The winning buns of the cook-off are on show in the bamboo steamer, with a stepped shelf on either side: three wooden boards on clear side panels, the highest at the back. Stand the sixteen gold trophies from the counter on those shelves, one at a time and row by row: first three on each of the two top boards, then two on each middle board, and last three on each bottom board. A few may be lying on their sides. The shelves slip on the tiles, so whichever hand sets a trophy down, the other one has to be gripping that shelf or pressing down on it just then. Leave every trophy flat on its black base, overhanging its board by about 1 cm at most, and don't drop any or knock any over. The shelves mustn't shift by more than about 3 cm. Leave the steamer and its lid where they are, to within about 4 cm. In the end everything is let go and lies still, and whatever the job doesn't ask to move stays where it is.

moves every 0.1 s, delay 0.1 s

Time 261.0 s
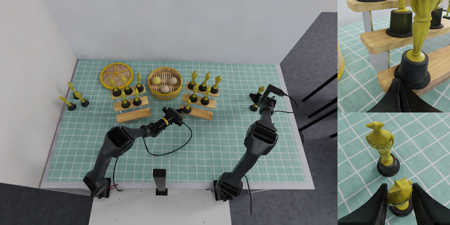C563 R639729386538574556582501443028 L521739373569526568570502428000

R457453489499493499500 L490537492491499507500
R450463486499491499500 L490538493491499507500
R448478484499491500500 L490538492491499508500
R452488482498491500500 L491538492491499508500
R466494486498494500500 L491538492491500508500
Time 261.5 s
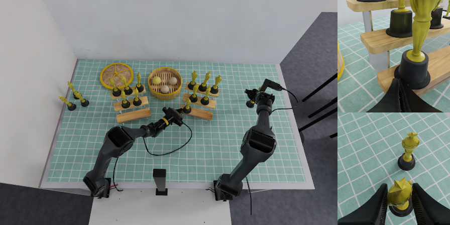C563 R623715382533573560587501451028 L521739373569526568570502428000

R467492486498494499500 L491537492492499507500
R464491483499493499500 L491536492492499507500
R459490479499492499500 L491537492492500507500
R468492484499494499500 L490538492491499508500
R469493483499494499500 L491538492491499508500
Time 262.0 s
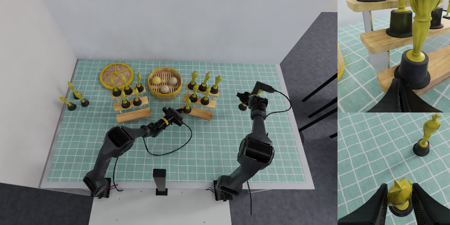C563 R609711377528573562591501458028 L521739373569526568570502428000

R466494479499493499500 L491538491491500508500
R462495474499492499500 L491537492492499507500
R471496480499493499500 L491537492492499507500
R471496481499492498500 L491537492492500508500
R468497478499492498500 L490537492491499508500
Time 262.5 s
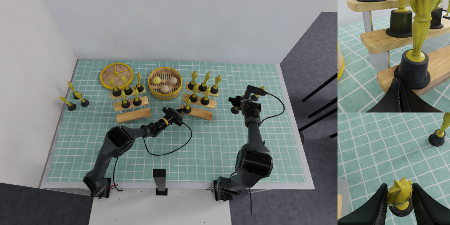C563 R597710370523573564594501465028 L521739373569526568570502428000

R462498474500490499500 L491538492491499508500
R471499480500492499500 L491537491492500507500
R470499483500491499500 L491536492492499507500
R465499485500490499500 L491537492492499507500
R458499483500488499500 L491538492491500508500
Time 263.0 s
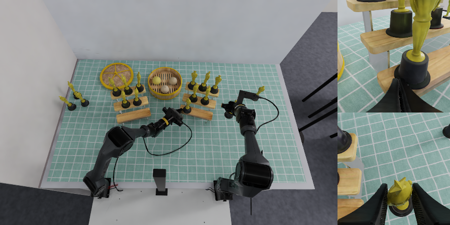C563 R585709363516573566597501476028 L521739373569526568570502428000

R468499487500490499500 L490538492491499508500
R467499490500490499500 L491538492491499508500
R463498492500488499500 L492537491492500507500
R455498492500486500500 L491536492492499507500
R467499493500489499500 L491537492492499507500
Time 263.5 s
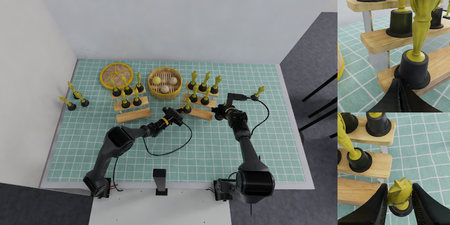C563 R569709360505573568600501491028 L521739373569526568570502428000

R467499495500489499500 L491538492491500508500
R462499496499488499500 L490538492491499508500
R456498497499486499500 L491538492491499508500
R467497498500489499500 L491537492492500507500
R469502503499491499500 L491537492492499507500
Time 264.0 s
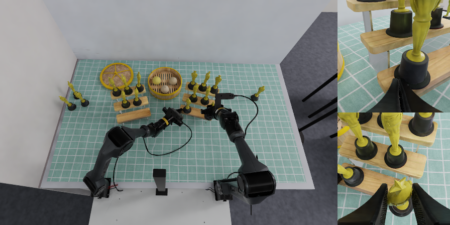C563 R554707361494572569600501508028 L521739373569526568570502428000

R470506506498491499500 L491536492492499507500
R470506508499492499500 L491538491491500508500
R475505507499493499500 L490538492491499508500
R485505509500496499500 L491538492491499508500
R492505511 L491537491492500508500
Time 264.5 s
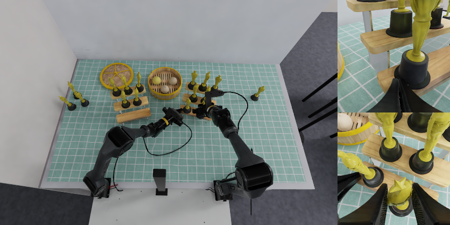C563 R545710364489574567599501516028 L521739373569526568570502428000

R495505512 L491536492492499507500
R496505510 L491537492492499507500
R497504509 L491537492492499507500
R497503508 L490538492491499508500
R497503508 L490538492491499508500
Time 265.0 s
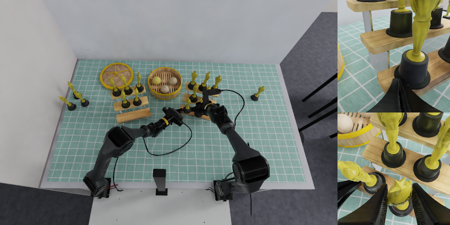C563 R544713368489574566599501516028 L521739373569526568570502428000

R498503509 L490538492491499507500
R498502506 L490537492491499507500
R499500504 L490537492492499507500
R500499502 L490538492491499508500
R500498501 L491538492491500508500
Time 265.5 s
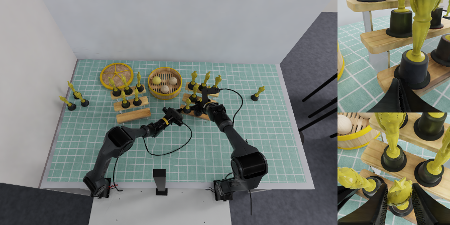C563 R544714370489574567599501516028 L521739373569526568570502428000

L491538492491499508500
L491537492492499507500
L491537492492500507500
L491537492492499507500
L491538491491500508500
R499502500 L491538491491500508500
R499505500 L491538492491499508500
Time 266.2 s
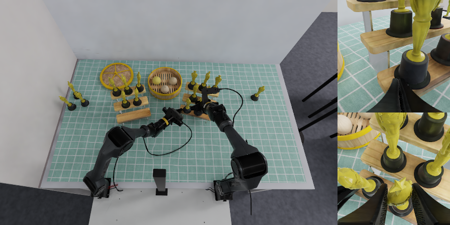C563 R544714370489573567599500517028 L521739373569526568570502428000

R500506499 L491537492492499507500
R500510497 L491536491492500507500
R500513496 L491537492492499507500
R500512496 L491538492491499508500
R500510496 L491538491491500508500
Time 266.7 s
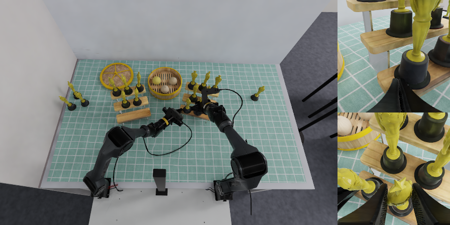C563 R544715370488573568599500517028 L521739373569526568570502428000

R500509496 L490538492491499508500
R500510496 L491537492492499507500
R500510496 L491536492492500507500
R500510496 L491537492492499507500
R500511495 L491538492491499508500
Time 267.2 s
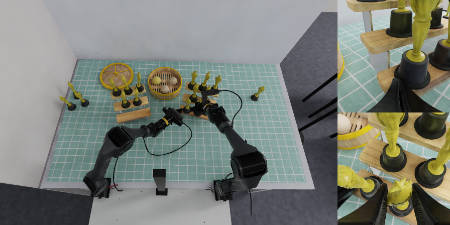C563 R544716370488572569599500517028 L521739373569526568570502428000

R500512494 L491538491491500508500
R500500500500500500500 L490538492491499508500
L491537492492499507500
L491537492492500507500
L491537492492499507500
R500502499 L491538492491499508500
R500502499500500500517 L491538491491500508500
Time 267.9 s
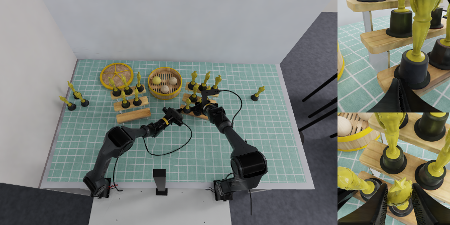C563 R544716370488571569599500517028 L521738373569526568570502428000

R500502499499500500517 L490538492491499508500
R500502499499500499510 L491537492492499507500
R501502499 L491536492492500507500
R500502498 L491537492492499507500
R500503498 L491538492491499508500
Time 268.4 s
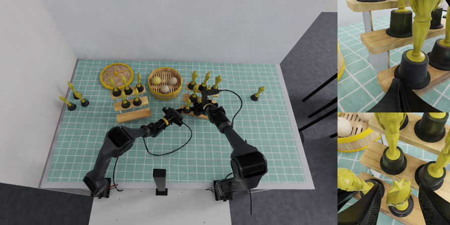C563 R544716371488571570599501517044 L521738373569526568570502428000

R503495485 L491538491491500508500
R506486471 L490538492491499508500
R519485468499503499507 L491537492492499507500
R530488471498506499507 L491536491492500507500
R529495480498506499500 L491537492492500507500
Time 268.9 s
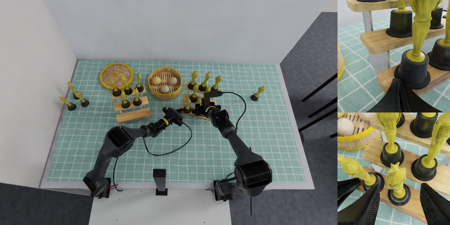C563 R548710364490570571599501514051 L521738373569526568570502428000

R533501490497508499505 L491538492491499508500
R537505498497510499505 L491538491491499508500
R542507502497513500500 L491538491491500508500
R532507501498510500500 L491537492492499507500
R532508502498510500505 L491537492492499507500
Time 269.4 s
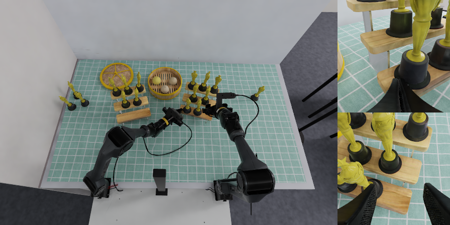C563 R563709363500570571600500500055 L521738373569526568570502428000

R536508503497511500505 L491537492492500508500
R542508505498513500500 L490538492491499508500
R532505504498510500500 L491538492491499508500
R532503506499509500500 L491537492492500508500
R536502509499509500500 L491536492492499507500
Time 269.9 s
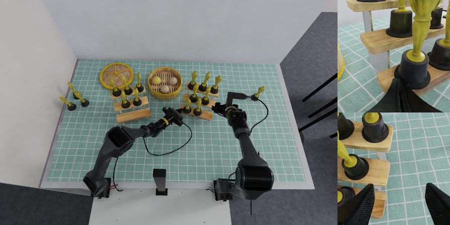C563 R578710365511571569599500483060 L521738373569526568570502428000

R541502511499511499500 L491537492492499507500
R530502508499508500500 L491537492492500507500
R529502511498508501505 L490538492491499508500
R533501514498508500505 L491538492491499508500
R537501517498509500500 L491538491491500508500
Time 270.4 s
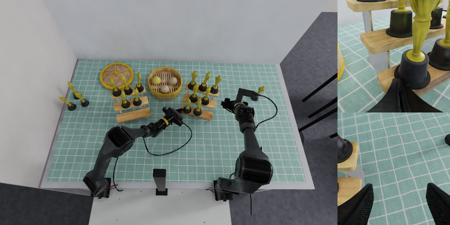C563 R593710371520571567596500471064 L521738373569526568570502428000

R528503511498507500500 L491537492492499507500
R527504513498506501500 L491537492492499507500
R530504516497506500500 L491537492492500508500
R534504520497507500500 L490538492491499508500
R525504514497505500500 L491538492491499508500
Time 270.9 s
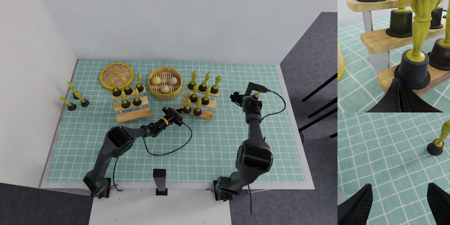C563 R605709378526571565593500463064 L521738373569526568570502428000

R526506514498505501500 L491537491492500508500
R530506516498506501500 L491537492492499507500
R535507519498506501500 L491537492492499507500
R526506513498505501500 L491537492491500507500
R527508512497505501500 L490538492491499508500
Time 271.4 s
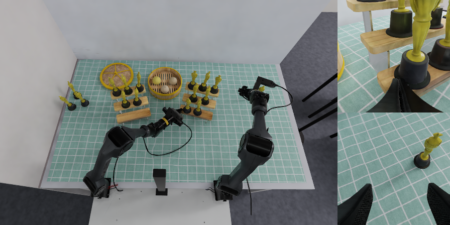C563 R618711386531571563590500456064 L521738373569526568570502428000

R530509512497505501500 L491538492491499508500
R533510513498506501500 L491537491491499508500
R528510509498505501500 L491537492492499507500
R523509506498504501500 L490537492492499507500
R519508504498504501500 L490536493492499507500
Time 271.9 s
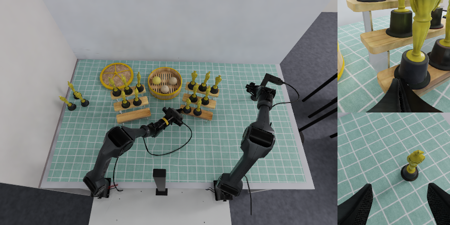C563 R630713391534572560587500450064 L521738373569526568570502428000

R516508503498503501500 L490538492491499508500
R513507502498503501500 L490538492491499508500
R511506501498502501500 L491538492491499508500
R509506500 L491537492491499507500
R508505499498502501500 L491536492492499507500
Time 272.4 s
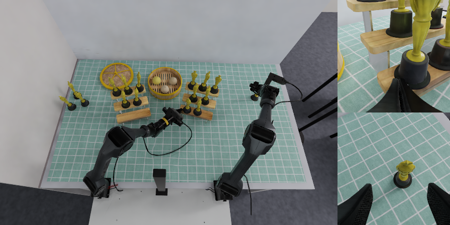C563 R636715393536572559585500448064 L521738373569526568570502428000

R507505499 L490536493492499507500
R507505500498502501500 L490537493492499507500
R506505499 L490538492491499507500
R503504498 L491538492491499508500
R501504497 L491538492491500508500
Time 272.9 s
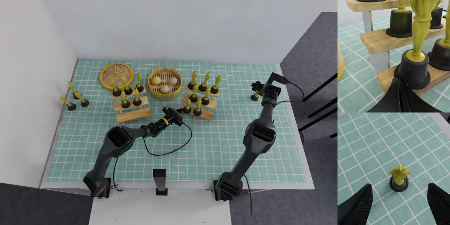C563 R638716394537573558585500447064 L521738373569526568570502428000

R500503497 L491538492491500508500
R500503497 L491537492492499507500
R500503497 L491537492492499507500
R500503497 L492537491492500507500
R500502497 L491538492491500508500
R499502498 L491538492491499508500
R500501499 L491538491491499508500
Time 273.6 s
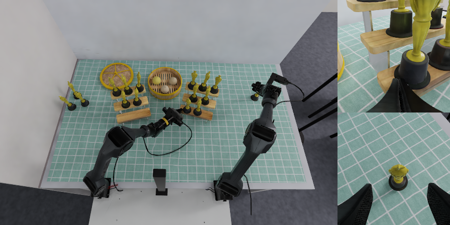C563 R638717394536573557584501446064 L521738373569526568570502428000

L491537491492500507500
L491536492492499507500
R504511507 L491537492492499507500
R509522514 L491538492491500508500
R512530519 L490538492491499508500
R513531522 L491538492491499508500
R513523522502500499494 L491537491492500507500
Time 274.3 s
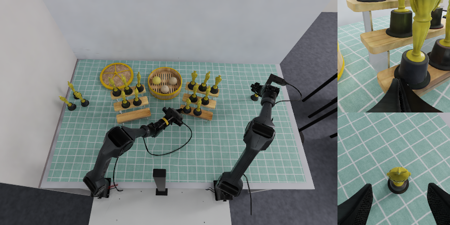C563 R641726398535575555584500446064 L521738373569526568570502428000

R512515521502500498494 L491536492492500507500
R509506514503500498488 L491537492492499507500
R505500508502500498488 L491538491491499508500
R503498504502500498488 L491538491491500508500
R502496504502500498488 L490538492491499508500
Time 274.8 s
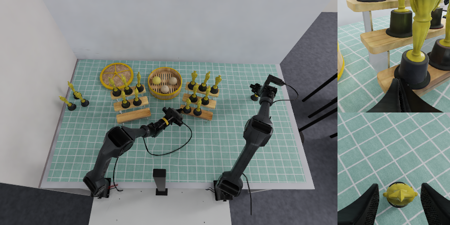C563 R644732402536575556584501446045 L521738373569526568570502428000

R502496503502500499488 L491537492492499507500
R502496503501500499488 L491537492492500507500
R502497503501500498488 L491537492492499507500
R501498502501500499488 L491538491491499508500
R501499501501500499488 L491538491491500508500
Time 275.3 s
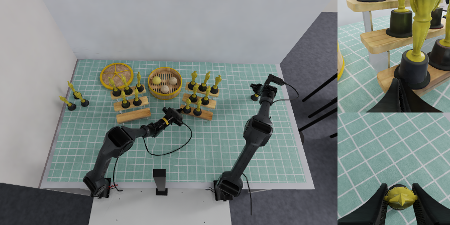C563 R644731403536574556584501445028 L521738373569526568570502428000

R501499502501499499494 L490538492491499508500
R498484501501499499494 L490537492492499507500
R496468500501499499494 L491537492492500507500
R478459495500497499504 L491537492492500507500
R461452490501494499500 L491538491491500508500
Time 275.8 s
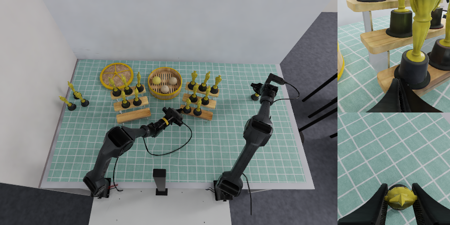C563 R644727402536575556584501445027 L521738373569526568570502428000

R452460487502493499500 L491538492491499508500
R450473486501492499500 L491538491491499508500
R453484486501492499500 L491537491492500508500
R469489492502495499500 L491537492492499507500
R471489491503495498500 L491537492492499507500
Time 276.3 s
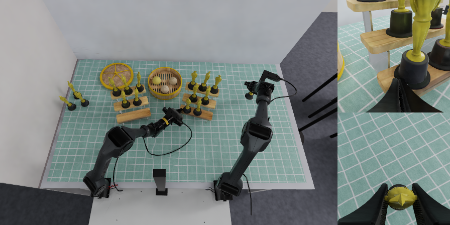C563 R626717396531576558588500453027 L521738373569526568570502428000

R468488487503494498500 L491537492491500508500
R462487483503494498500 L490538492491499508500
R472488489503495498500 L491538492491499508500
R472489487503495498500 L491537492492500507500
R470491482503494499500 L491537492492499507500
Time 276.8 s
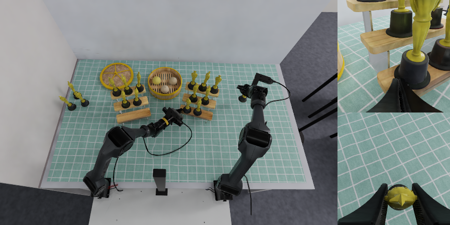C563 R613714389527575560591500459027 L521738373569526568570502428000

R466492477503494499500 L491537492492499507500
R475492485503495499500 L491538491491500508500
R474493485503495499500 L490538492491499508500
R470495481503494499500 L491538492491499508500
R466496475503493499500 L491537492492500508500
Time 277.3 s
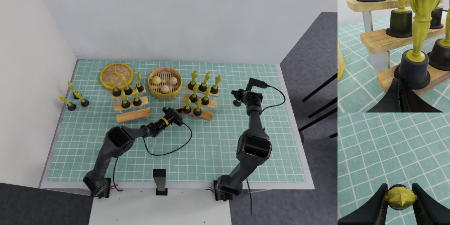C563 R602714380523575561593500464027 L521738373569526568570502428000

R475495483503495499500 L491537492492499507500
R474495483503494499500 L491537492492499507500
R470495481503493499500 L491537492492500508500
R465496475503492499500 L490538492491499508500
R474496484503494499500 L491538492491499508500
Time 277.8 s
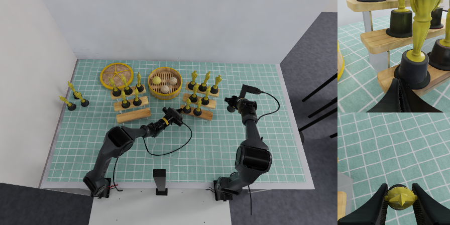C563 R592714371519575563596500471027 L521738373569526568570502428000

R473495484503493499500 L491537491491500508500
R469494482503492499500 L491537492492499507500
R464494478503490499500 L491537492492499507500
R473495485503493499500 L491537492492500507500
R473493487503492499500 L490538492491499508500
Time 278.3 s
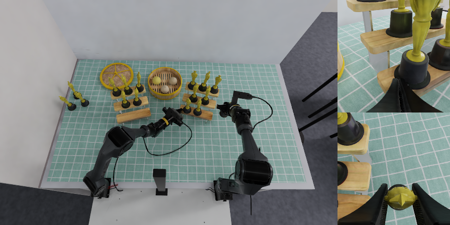C563 R580713364513575565598500481027 L521738373569526568570502428000

R468491486503490500500 L491538492491499508500
R462489483503488500500 L491538491491500508500
R471492487502491500500 L491537492492500507500
R470496489501491500500 L491537492492499507500
R469498491500491500500 L491537492492499507500
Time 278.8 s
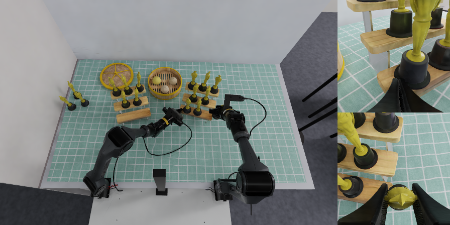C563 R567710359504573568600500494027 L521738373569526568570502428000

R468499491500490500500 L491538491491500508500
R474499492500492500500 L491538492491500508500
R484503499500495500500 L491538491491499508500
R492505505 L491537491492499507500
R496507508 L491537492492500507500
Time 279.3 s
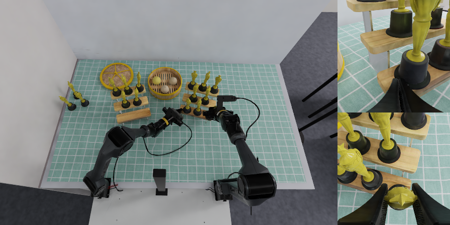C563 R560710358499573568600501501027 L521738373569526568570502428000

R496506510 L490537492492499507500
R496503511 L491538492491499508500
R496501512 L491538491491500508500
R496501512 L491538492491499508500
R497501512 L491537492492499507500
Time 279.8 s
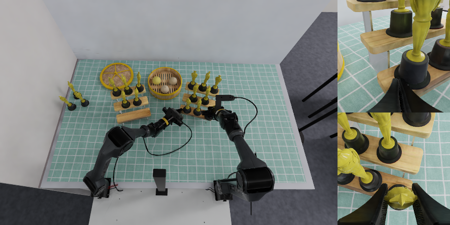C563 R560714361499575567600500501027 L521738373569526568570502428000

R497499509 L491536492492500507500
R497498506 L490537492492499507500
R497497504 L491538492491499508500
R498497504 L491538491491500508500
R498497504 L491538492491499508500
R498497504 L491537492492499507500
R498497504 L491536492492500507500
R498497504 L490537492492499507500
R498497504 L491538491491499508500
R498497504 L491538491491500508500
R498497504 L491538492491499508500
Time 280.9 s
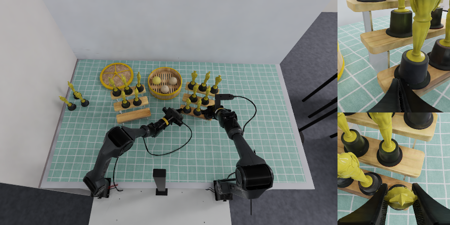C563 R560714363499574567600500502027 L521738373569526568570502428000

R498497503 L491537492492499507500
R498498502 L491537492492500507500
L490537492492499507500
L491538492491499508500
L491538491491500508500
L491538492491500508500
L491537492492499507500
R499503500 L491536492492499507500
R500506499 L491537492492500508500
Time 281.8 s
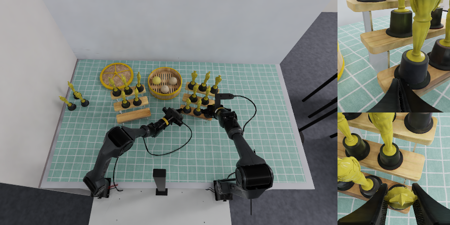C563 R559714363498573568600500502027 L521738373569526568570502428000

R500507499 L491538492491499508500
R501510497 L491538491491499508500
R501512496 L491537491492500508500
R501511496 L491536492492499507500
R500510496 L490537492491499507500
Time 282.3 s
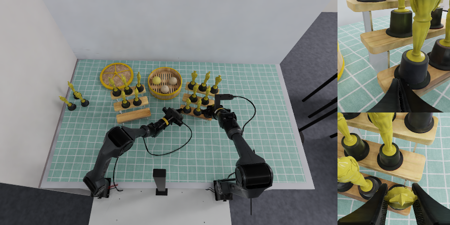C563 R560716364498572569600500502027 L521738373569526568570502428000

R500509496 L491537492491499507500
R500509496 L490538492491499508500
R501509495 L491537492492499508500
R501510495 L491537492492499508500
R501511494 L490537492492499507500
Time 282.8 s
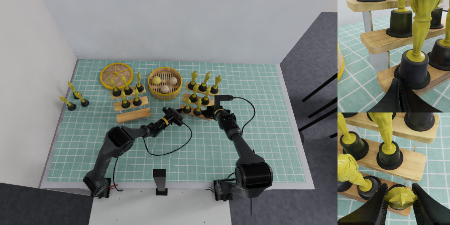C563 R560716364498571570600500502027 L521738373569526568570502428000

R500500500500500500500 L490537493491499507500
L490537493491499507500
L490538492491499508500
L491537492491500507500
R500501499499500500517 L491537491491500507500
R500501499499500500517 L491537491492500507500
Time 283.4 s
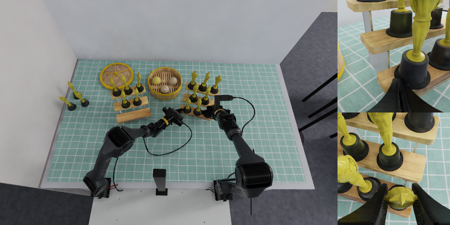C563 R560716364498571571600500502034 L521738373569526568570502428000

R500502499499500500509 L491537492491499507500
R500503498 L491537492491499508500
R500503498 L491538491491500508500
R500503498 L491537491492500508500
R501497489 L491537492492500507500
R501491480 L491537492492499507500
R501488471 L491537491491499508500
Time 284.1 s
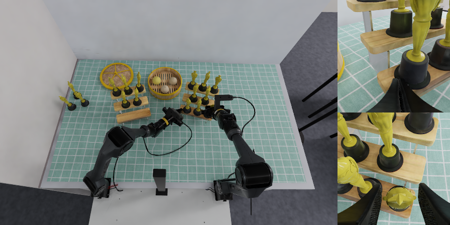C563 R560714363498570571600500502043 L521738373569526568570502428000

R501488466499499500500 L491538491491500508500
R490496472500496500494 L490523491491500508500
R481504479502493500494 L489507490492499507500
R480507486502492500500 L489502490492499507500
R478508492504492500488 L486489489493499506500
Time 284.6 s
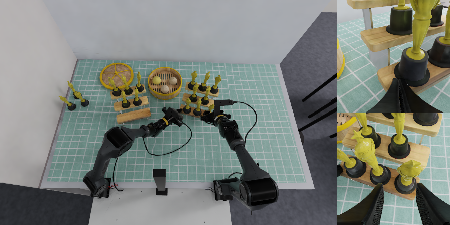C563 R554712354493569572600501510035 L519739371567534566570502428000

R476508497505491500494 L483477490495499504500
R472509499506491501495 L482464491498498501500
R472511498506491501488 L473467491499497500500
R472513498505491502494 L463478490499496500500
R472513497505491501494 L456487489498494501500
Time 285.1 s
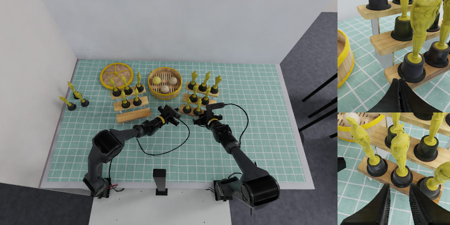C563 R543715354483563576598501521020 L511729368565537567571502430000

R482509498503494500495 L469493492498496501500
R481508498503494501490 L470495490499496500500
R477509498503493501493 L466496488499495500500
R472510497504492501500 L459497485499494500500
R481508497503494501500 L470495491500496500500
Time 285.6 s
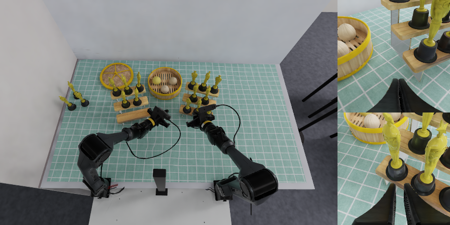C563 R533717354474558577595501531009 L497729364559541569576502434000

R481507498503494501500 L469494491500495499514
R477508499503494501500 L465494489500494500506
R473508499503493501500 L459495486499494500500
R480506498502494500500 L470495491500495500500
R481505499502495501500 L469496492500494500506
